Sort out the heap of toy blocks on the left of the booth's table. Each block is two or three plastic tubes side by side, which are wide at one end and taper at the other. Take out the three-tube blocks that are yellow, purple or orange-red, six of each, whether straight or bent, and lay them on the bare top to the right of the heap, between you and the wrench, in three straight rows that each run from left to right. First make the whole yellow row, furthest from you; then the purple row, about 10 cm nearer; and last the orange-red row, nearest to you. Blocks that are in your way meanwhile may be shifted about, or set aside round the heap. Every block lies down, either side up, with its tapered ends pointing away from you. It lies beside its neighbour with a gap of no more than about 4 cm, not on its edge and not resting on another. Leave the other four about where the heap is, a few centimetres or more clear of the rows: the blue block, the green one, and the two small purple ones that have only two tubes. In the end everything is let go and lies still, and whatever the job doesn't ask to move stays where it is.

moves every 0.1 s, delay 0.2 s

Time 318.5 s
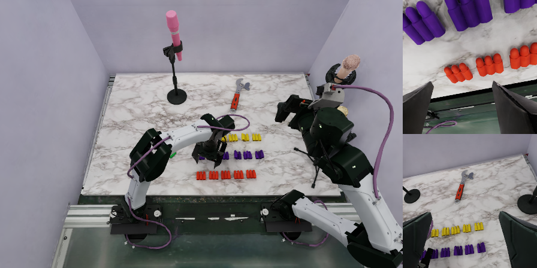C560 R572636358504515599598518494087 L503723346497600502596503472073

L458492505504470510500
L458492504505471510500
L457493504505471511500
L457493503506471511500
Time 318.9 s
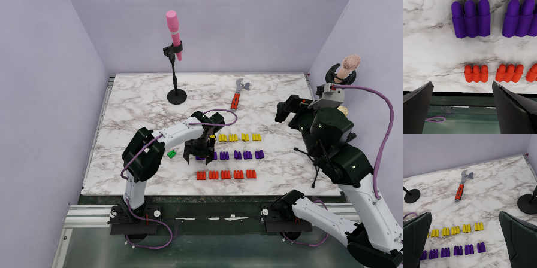C560 R572636358504515599598518494087 L493723348489599503599511499073

L457492504506471511500
L455493503507471511500
L455493503508471511500
L454493503508471512500
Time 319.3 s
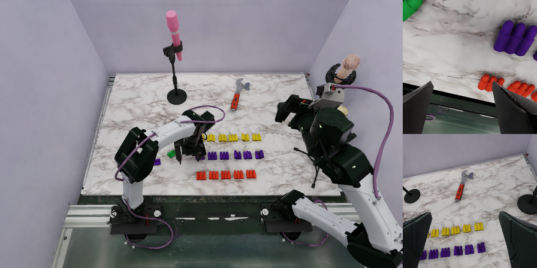C560 R572636358504515599598518494087 L483723350480598503595518525073

L455493503509472512500
L454494503509472512500
L453494502509472512500
L453493502510472512500
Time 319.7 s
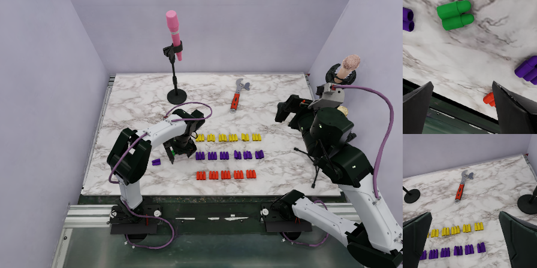C560 R572636358504515599598518494087 L473723352472596504584523550073

L453493503511473512500
L452494502511473513500
L451494502512474513500
L451494502512474513500
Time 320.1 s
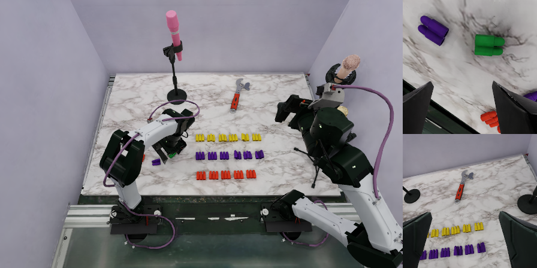C560 R572636358504515599598518494087 L462723354464593504567523571073

L450494502513474513500
L450494504514475513500
L450495505515475513500
L451497506516476512500
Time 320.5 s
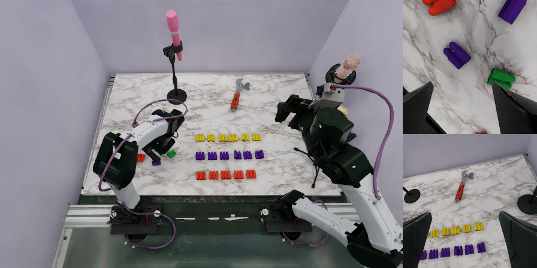C560 R572636358504515599598518494087 L450723355455589503545520587073

L452498507517477512500
L456500507516480511500
L460501507515482511500
L467507506512487509500
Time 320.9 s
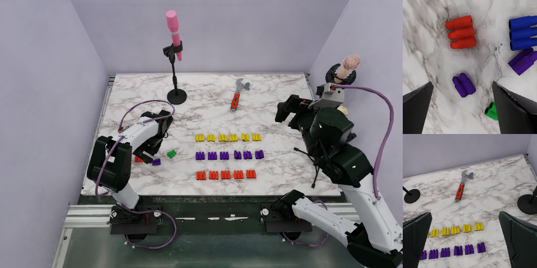C560 R572636358504515599598518494087 L438724356447585502523512597073

L471510505509490508500
L479508504507494506500
L483507504506496505500
L485508503504498505500
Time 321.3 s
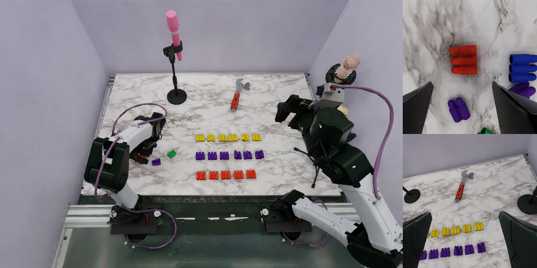C560 R572636358504515599598518494087 L431727357443582503512505599073

L486507501502498505500
L486507500501498505500
L486507500501499505500
L486508497499499505500
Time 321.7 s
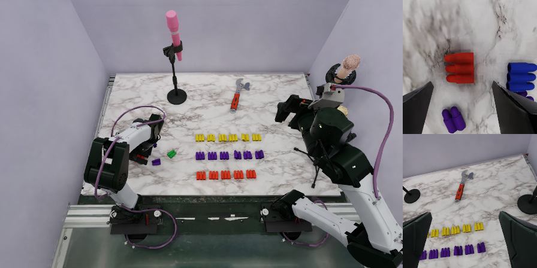C560 R572636358504515599598518494087 L430730359443582506511500599073

L486509496498499505500
L487508497498499505500
L487509496498500505500
L486509495497500505500
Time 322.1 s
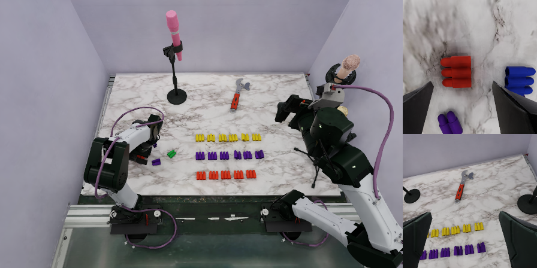C560 R572636358504515599598518494087 L430731359443582507510499599073

L487506495497500505500
L488504496497500505500
L489503495497500505500
L489502494497500505500
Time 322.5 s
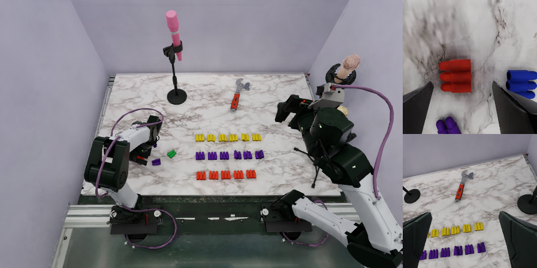C560 R572636358504515599598518494087 L429733359444582507510499599073

L489502494497500506500
L489502493497500506500
L490502494497499505500
L493501496498499503500
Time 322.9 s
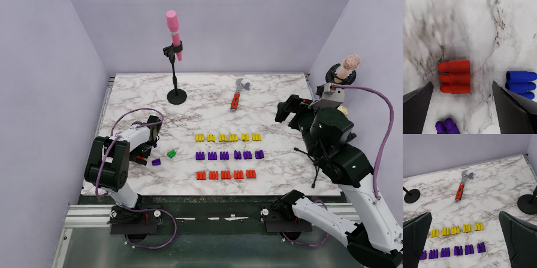C560 R572636358504515599598518494087 L428733359442581507510499599073

L495500498
L498499498
hold
hold
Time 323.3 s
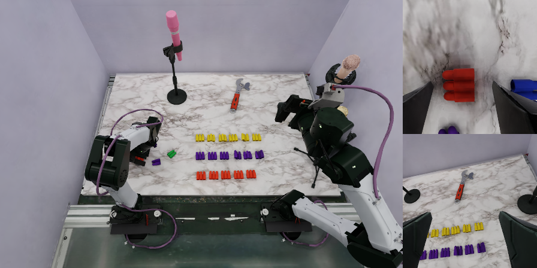C560 R572636358504515599598518494087 L426734358440580505509501600073

L501500498
L501500498
L501500498
hold
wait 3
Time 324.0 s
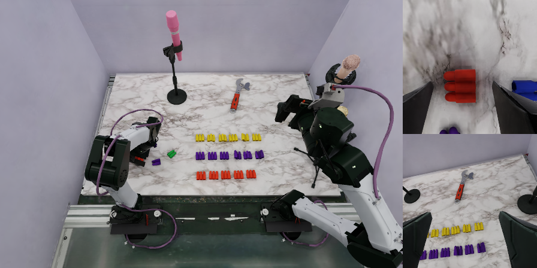C560 R572636358504515599598518494087 L426734358439579505510501600073

hold
L501500500500500500460
L501500501500500500460
L500499501500500500460
L500499501500500500485
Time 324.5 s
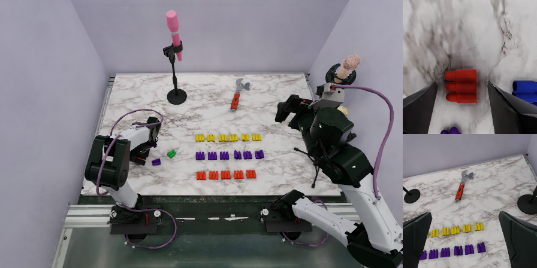C560 R572636358504515599598518494087 L426734358439579504509502600037

L500499501500500500486
L501499501500500500486
hold
L500499502
L501495502
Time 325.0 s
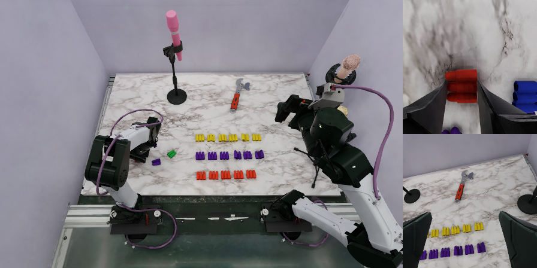C560 R572636358504515599598518494087 L426734357439579504509503600036

L501491502
L502484503
L503477504
L512470504499506496490
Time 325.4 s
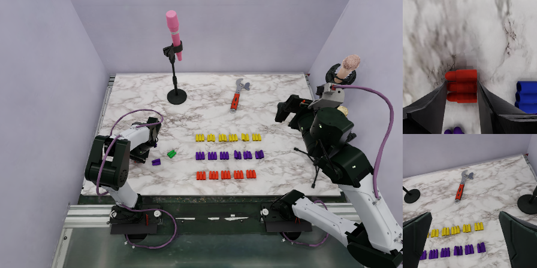C560 R572636358504515599598518494087 L426733356439579502509505599036

L521465501495511494490
L535468498491517491490
L545476494487521489490
L549486489485523488490
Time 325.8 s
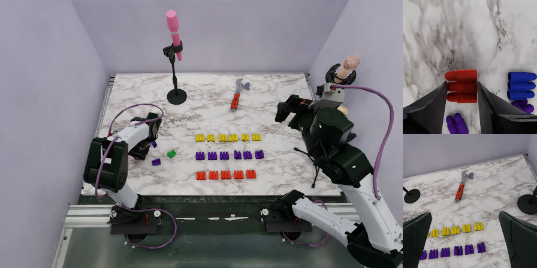C560 R572636358504515599598518494087 L429725358441581504516506599036

L549492487484523488490
L549497488484523488490
L549500489484523488490
L549502490484524488490
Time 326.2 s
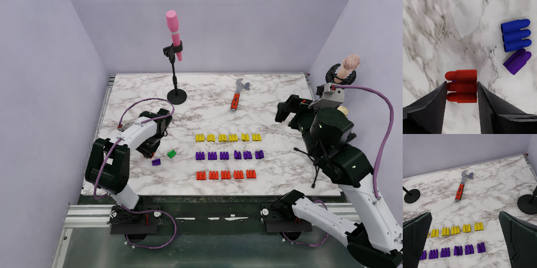C560 R572636358504515599598518494087 L443721356450586507539515591036

L548501490485524488490
L548500491486525488490
L548500491487525488490
L547500491488526488490
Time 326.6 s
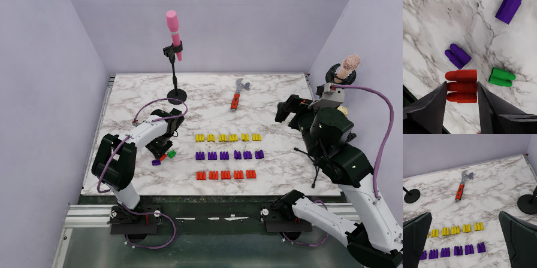C560 R572636358504515599598518494087 L456721354459591506560522577036

L547500491488526488490
L547500492489526487490
L547500493490527487490
L547500492491527487490
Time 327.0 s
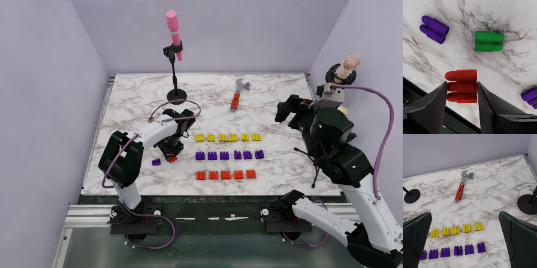C560 R572636358504515599598518494087 L468721352468595505578523558036

L548500493492527486490
L549500495493528486490
L550500496494528485490
L551500497496528485490
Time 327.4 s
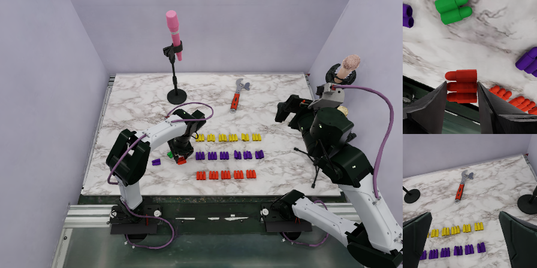C560 R572636358504515599598518494087 L481721349478598503593519531036

L552500497497528484490
L552500498497528484490
L553500498498528484490
L553500499499529484490
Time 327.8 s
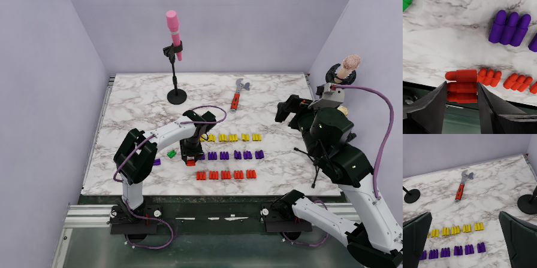C560 R572636358504515599598518494087 L491721348487599504599512509036

L554500497499529484490
L554499497500529484490
L555499498501529483490
L555499497502529483490
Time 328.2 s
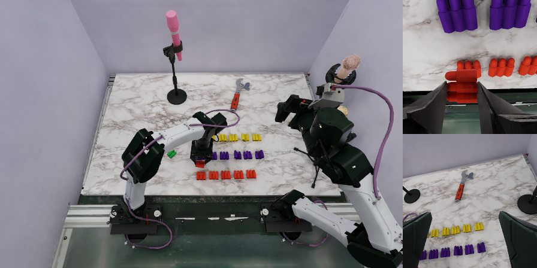C560 R572636358504515599598518494087 L502722346497600503599503483036

L555498497502529483490
L556498497503529483490
L557497497504530483490
L557497497505530482490
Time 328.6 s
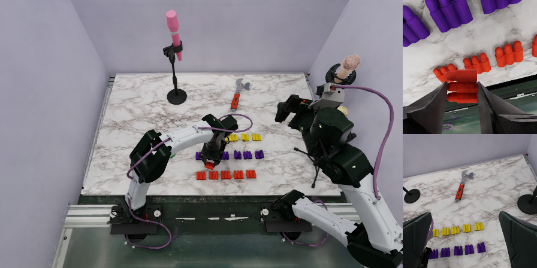C560 R572636358504515599598518494087 L513722345507600504591495459036

L558497497505530482490
L559496497506529482490
L560496497506529482490
L561496496507529482490
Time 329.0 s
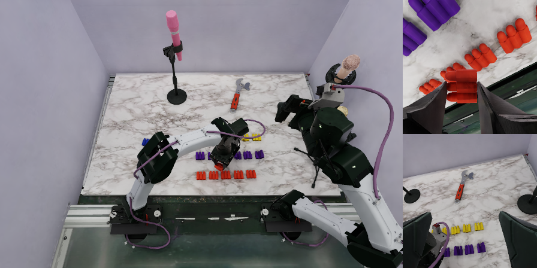C560 R572636358504515599598518494087 L525722343518598504577489437036

L562495495508530481490
L563494495509529481490
L564493494509529481490
L566492494510529480490
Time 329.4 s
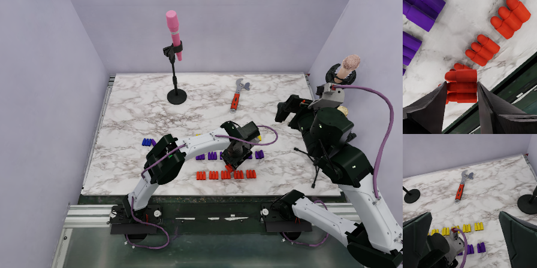C560 R572636358504515599598518494087 L537723342528596504557487419036

L567492494510529480490
L567493493511529481490
L569493493512529480490
L565495493512527481490
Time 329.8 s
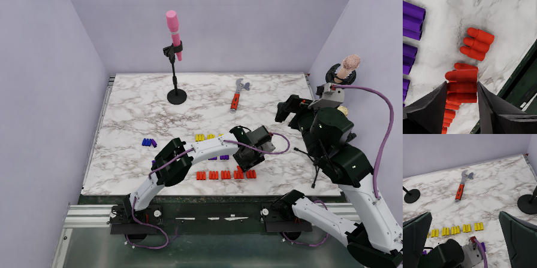C560 R572636358504515599598518494087 L551723340538592505535490407036

L561497492511525482490
L554500494509521483490
L548502495508518484490
L538498496505513486490
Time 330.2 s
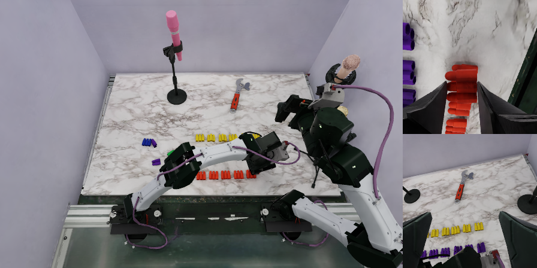C560 R572636358504515599598518494087 L563726339546588505514498401036

L532499496503510487490
L528500496501507488490
L526500496501506488490
L523505494500506490490
